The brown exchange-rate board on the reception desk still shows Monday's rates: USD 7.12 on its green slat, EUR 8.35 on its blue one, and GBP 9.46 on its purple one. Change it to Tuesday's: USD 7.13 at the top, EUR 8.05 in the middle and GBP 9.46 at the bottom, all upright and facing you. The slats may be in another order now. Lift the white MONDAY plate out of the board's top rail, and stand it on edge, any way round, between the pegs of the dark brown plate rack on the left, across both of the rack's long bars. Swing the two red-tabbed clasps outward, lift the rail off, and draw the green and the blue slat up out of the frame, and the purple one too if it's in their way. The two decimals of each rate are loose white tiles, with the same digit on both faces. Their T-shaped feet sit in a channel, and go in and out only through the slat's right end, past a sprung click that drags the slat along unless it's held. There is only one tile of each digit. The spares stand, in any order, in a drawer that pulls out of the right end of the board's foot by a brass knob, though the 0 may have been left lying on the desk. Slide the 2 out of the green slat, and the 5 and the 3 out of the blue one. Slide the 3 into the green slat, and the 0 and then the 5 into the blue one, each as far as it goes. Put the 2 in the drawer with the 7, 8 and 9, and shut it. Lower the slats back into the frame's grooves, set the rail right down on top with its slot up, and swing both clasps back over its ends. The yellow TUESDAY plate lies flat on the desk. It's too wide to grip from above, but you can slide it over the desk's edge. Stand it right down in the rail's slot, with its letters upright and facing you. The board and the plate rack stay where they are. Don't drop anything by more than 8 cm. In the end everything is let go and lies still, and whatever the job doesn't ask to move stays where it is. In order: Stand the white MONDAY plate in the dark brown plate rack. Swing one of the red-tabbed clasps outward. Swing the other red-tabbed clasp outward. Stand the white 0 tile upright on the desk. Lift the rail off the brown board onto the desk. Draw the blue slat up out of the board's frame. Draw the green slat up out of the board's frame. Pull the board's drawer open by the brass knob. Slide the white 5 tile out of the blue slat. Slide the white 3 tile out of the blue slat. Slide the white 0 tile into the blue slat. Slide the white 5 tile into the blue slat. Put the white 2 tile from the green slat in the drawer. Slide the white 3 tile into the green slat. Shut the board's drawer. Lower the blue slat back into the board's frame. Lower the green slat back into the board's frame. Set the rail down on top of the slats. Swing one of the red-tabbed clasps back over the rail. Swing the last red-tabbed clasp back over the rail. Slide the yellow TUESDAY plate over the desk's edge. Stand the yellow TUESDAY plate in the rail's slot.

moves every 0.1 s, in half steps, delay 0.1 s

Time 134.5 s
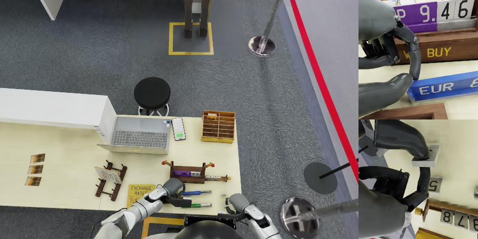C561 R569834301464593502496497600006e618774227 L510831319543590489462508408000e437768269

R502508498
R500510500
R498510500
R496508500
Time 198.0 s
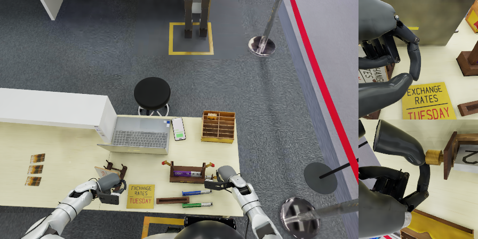C561 R559835341476597506505496600000e598774262 L437791314557579476453506412000e378735256

R482500500
R484502499
R484502499
R486500499
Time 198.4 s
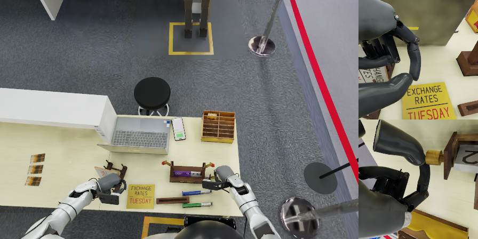C561 R556835341476597506505496600000e596774262 L437791314557579476453506412000e378735256

R490500501 Le499492508
R490500501 Le499492508
R490500501 L496498504
R490500499
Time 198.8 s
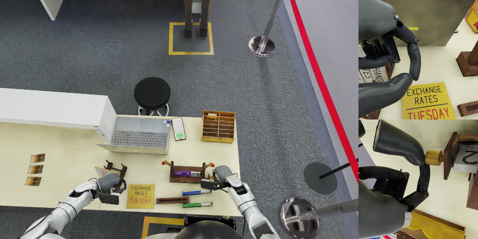C561 R554835341476597505505496600000e595774262 L437790314557579476453507412000e378734257

R490500499 L500504496
R488500499 L500504498
R488502499
R490502499
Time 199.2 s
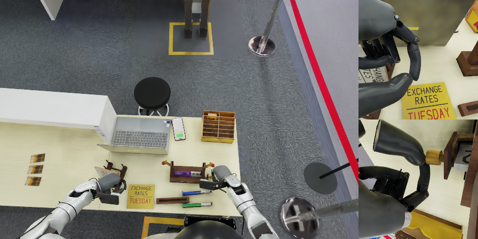C561 R552835341476597506505496600000e594774263 L437791314557579476453506412000e378734257

R490502501
R490500501
R490500499
R492500499
